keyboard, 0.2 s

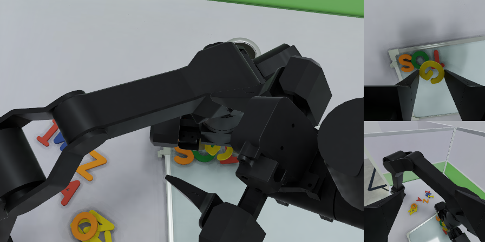R 18 534 169, -79 45 41, 46 1 89, 86. L 53 857 264, 2 100 -1, 99 -2 -11, 38. Camera 914, 0 94 33, 100 0 0

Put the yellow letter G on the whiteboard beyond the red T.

L> d45 f7 w3 e8 x7
